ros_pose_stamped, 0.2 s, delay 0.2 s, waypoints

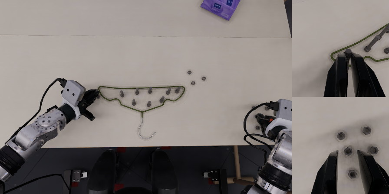R 325 -364 44, 58 -3 -82, -7 -100 -1, 25. L 312 175 67, 73 -45 -51, -45 -88 14, 7. Camera 151 24 719, 26 -1 -97, 15 -99 5
right_pose: {position: {x: 0.3251, y: -0.3645, z: 0.0443}, orientation: {x: 0.953, y: -0.036, z: 0.302, w: 0.007}}
right_gripper: {position: 0.0249}
left_pose: {position: {x: 0.3125, y: 0.1752, z: 0.0674}, orientation: {x: 0.853, y: -0.167, z: 0.462, w: 0.173}}
left_gripper: {position: 0.0068}

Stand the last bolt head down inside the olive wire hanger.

right_pose: {position: {x: 0.3252, y: -0.3643, z: 0.0442}, orientation: {x: 0.953, y: -0.035, z: 0.302, w: 0.006}}
right_gripper: {position: 0.0251}
left_pose: {position: {x: 0.3258, y: 0.1618, z: 0.0686}, orientation: {x: 0.806, y: -0.188, z: 0.531, w: 0.182}}
left_gripper: {position: 0.0000}
